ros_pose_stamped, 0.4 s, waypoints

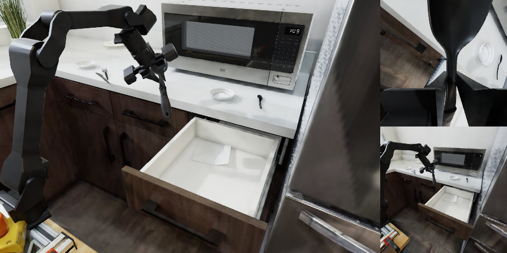R 493 35 95, 51 -15 -85, 61 -63 48, 11. Camera -62 -500 391, 68 50 -53, 60 -80 2
pose: {position: {x: 0.4929, y: 0.0355, z: 0.0953}, orientation: {x: 0.876, y: 0.393, z: 0.212, w: 0.180}}
gripper: {position: 0.0111}

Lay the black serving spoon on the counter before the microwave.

pose: {position: {x: 0.5646, y: 0.1397, z: 0.0853}, orientation: {x: 0.706, y: 0.628, z: 0.241, w: 0.223}}
gripper: {position: 0.0000}
